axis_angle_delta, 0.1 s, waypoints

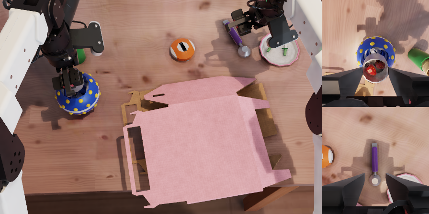R 544 -209 96, 32 12 -94, 37 -93 0, 39. L 393 211 137, -2 0 -100, 98 21 -1, 47. Camera -2 29 885, 39 -2 -92, -4 -100 0

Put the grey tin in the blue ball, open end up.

right position: 0.0 -0.1 0.1; rotation: 0.66 -0.66 -0.35 0.2; gripper: 4.0
left position: 0.1 0.0 -0.8; rotation: -0.09 0.11 0.99 0.5; gripper: 3.6
